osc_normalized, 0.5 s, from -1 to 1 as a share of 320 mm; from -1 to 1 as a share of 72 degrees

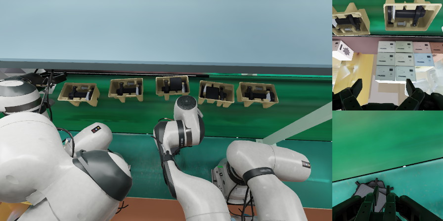R 175 -54 108, 3 -1 -100, -23 -97 1, 20. L 344 536 384, 84 -2 -55, 1 100 -2, 89. Camera -107 -3 919, 46 4 -89, 5 -100 -2

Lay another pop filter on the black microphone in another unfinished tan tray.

[-0.213, 0.029, -0.038, -0.003, -0.005, 0.584, 0.56, 0.000, 0.000, 0.000, 0.000, 0.000, 0.000, -0.99]
